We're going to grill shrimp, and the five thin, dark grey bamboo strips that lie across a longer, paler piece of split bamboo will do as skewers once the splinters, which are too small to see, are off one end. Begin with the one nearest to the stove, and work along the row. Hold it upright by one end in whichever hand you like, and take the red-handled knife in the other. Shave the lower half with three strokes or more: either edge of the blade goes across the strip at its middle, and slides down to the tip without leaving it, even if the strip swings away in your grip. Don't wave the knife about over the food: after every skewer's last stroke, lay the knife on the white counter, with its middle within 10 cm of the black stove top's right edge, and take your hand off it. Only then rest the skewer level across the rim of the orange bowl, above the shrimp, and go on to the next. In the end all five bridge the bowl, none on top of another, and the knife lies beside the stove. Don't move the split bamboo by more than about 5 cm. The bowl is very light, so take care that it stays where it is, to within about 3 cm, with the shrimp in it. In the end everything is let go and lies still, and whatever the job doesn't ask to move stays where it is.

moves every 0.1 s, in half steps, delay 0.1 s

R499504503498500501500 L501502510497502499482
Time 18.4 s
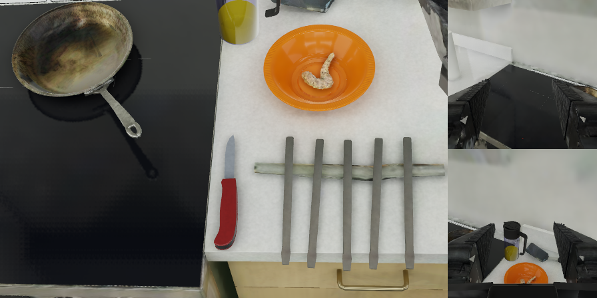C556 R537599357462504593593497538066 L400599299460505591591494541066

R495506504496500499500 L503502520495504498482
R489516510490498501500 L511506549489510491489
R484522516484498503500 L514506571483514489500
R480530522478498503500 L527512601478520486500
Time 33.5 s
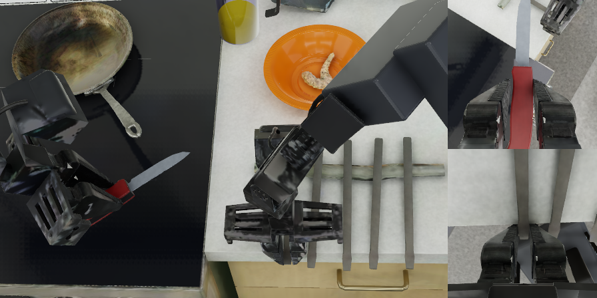C556 R495714346503600499600497492011 L450665347555581523546494412023

R491464503494504506490
R486424507482512515490
R477386512472520524490
R473368520462528532490
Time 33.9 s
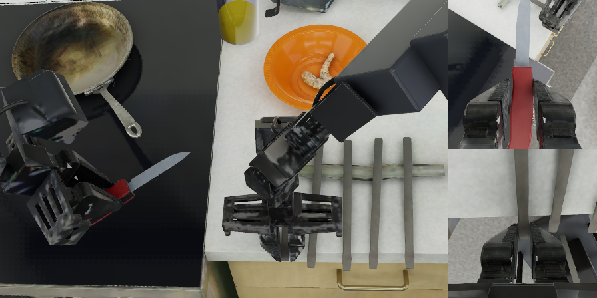C556 R494708346499600491600500490011 L450665347555581523546494412023

R467366522456532537490
R467372526452532538490
R468376530452532538490
R472382535454530539490
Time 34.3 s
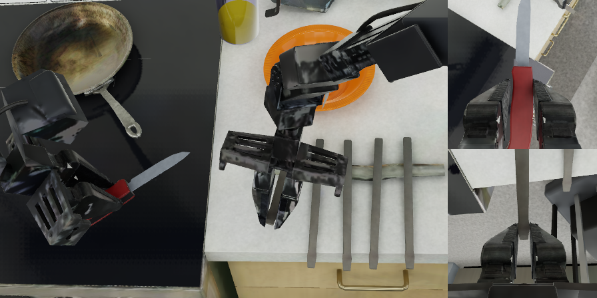C556 R491688350477591466595513471011 L450665347555581523546494412023

R475384538454530539490
R477388544454528539490
R480394545452528540490
R486408545450528539490 L510500503
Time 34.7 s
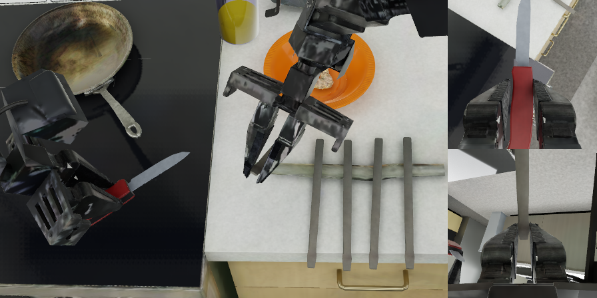C556 R488669358451571449583521449011 L450665347555581523546494412023

R490416546450528539490 L520498508
R492420549450528539490 L548498522
R492424551450528539490 L575498533
R492430549450528539490 L594504539
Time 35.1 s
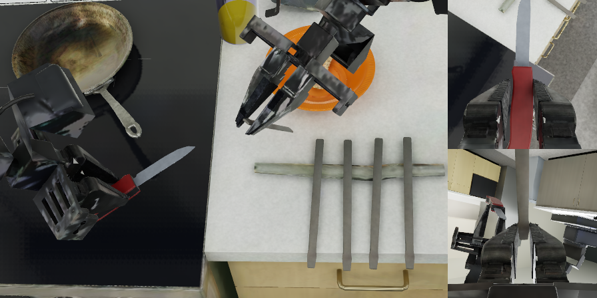C556 R487655368427538443566518427011 L455664350555580524548494412023

R489434548451528540490 L599510540
R477444538454528537490 L595510541
R464450530457526536490 L587508544
R458462514469518528490 L567508536
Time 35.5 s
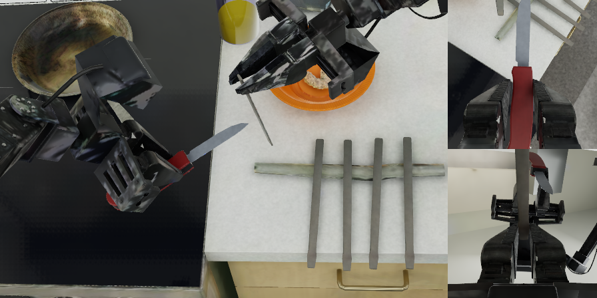C556 R485647375414509449551508415011 L469664356555580523547493412023

R457474498477512519490 L548508528
R470482493487506511490 L527508518
R485490493492502507490 L512506511
R494494494 L508506506
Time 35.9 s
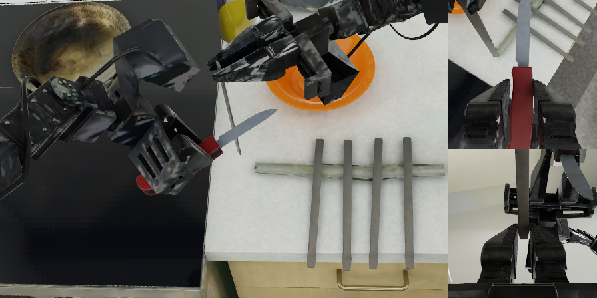C556 R480644377411496455545504411011 L476665359555580523547494412023

R498496494 L508506504
R499496496 L508506504
R498494494 L508506504
R499496496 L509506501
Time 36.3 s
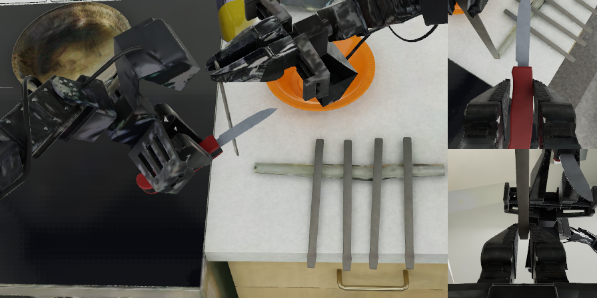C556 R480644376411495456544503410011 L476665360555581523547494412023

R499496496 L507502502
R499498496
R497498497
hold
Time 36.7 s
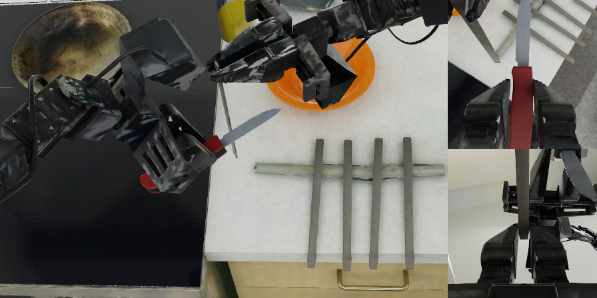C556 R480644376411494456544502410011 L477665360555581523546494412023

hold
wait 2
L485496518
L470492536
L466494542
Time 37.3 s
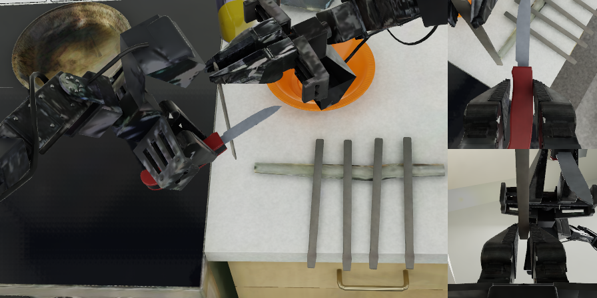C556 R479644376411494455545502410011 L477665361555581523545494411023

L464496542
L471508527
L483516512
L484540510
